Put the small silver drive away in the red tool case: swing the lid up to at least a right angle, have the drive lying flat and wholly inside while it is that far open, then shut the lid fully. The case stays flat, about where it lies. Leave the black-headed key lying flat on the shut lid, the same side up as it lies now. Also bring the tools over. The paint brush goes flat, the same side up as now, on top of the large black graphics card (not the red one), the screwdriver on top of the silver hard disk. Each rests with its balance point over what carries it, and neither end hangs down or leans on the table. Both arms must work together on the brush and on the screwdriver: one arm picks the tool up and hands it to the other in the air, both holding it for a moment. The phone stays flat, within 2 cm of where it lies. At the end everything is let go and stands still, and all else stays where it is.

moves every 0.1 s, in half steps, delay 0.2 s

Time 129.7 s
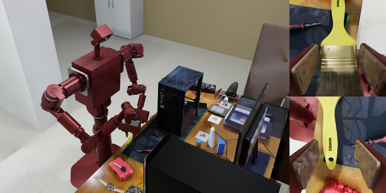C534 R477795569506598516593500463041e424769532 L481801594474570434407500536044e494785704 E500539

R525510491500540500500e497508528 L536500637502522499490
R525510491500540500500e497508528 L548500634501514502490
R523510492500540500500 L564502628501506502490e508464624
R524510489500538500500 L574502626e498456619
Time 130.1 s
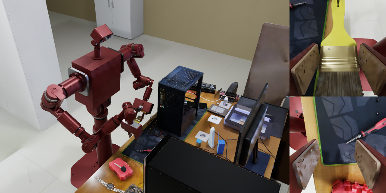C534 R481796567510599514578501438041e424770536 L487801622463571440415500553044e502781728 E500539

R524508489500540500500 L577502627
R525508491500540500500 L579502625
R523510492500540500500 L579502625
R522510490500540500500 L579500625
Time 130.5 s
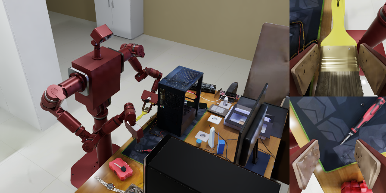C534 R486798564514599510556500417041e424770540 L502801648462571441416500555044e503771753 E500539

R524510489500538500500 L578500624
R525508491500538500500 L578500624
R525508491500540500500 L578500624
R524508489500540500500 L578500624e497466531
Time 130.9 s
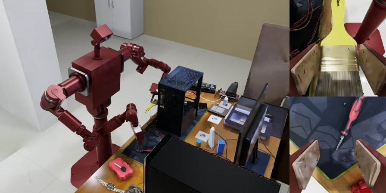C534 R492800562516599505529500404041e425770544 L520801675462571440416501554044e501758771 E500539

R522508490500538500500 L577498619501492502490e496474522
R523508492500536500500 L578498614501488502490
R517506493500526500500e509492499 L577496605500476500490
R509504496500516500500e506494491 L578492595500464500490
